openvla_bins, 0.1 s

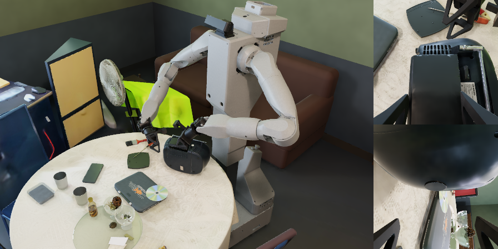R -178 138 2029, 48 68 -55, -8 -59 -80, 82. L -39 96 1870, -57 46 68, 37 -60 71, 55. Camera 1364, 0 -83 -56

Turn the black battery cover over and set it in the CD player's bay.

128 128 128 128 128 128 234 128 129 130 128 128 128 138
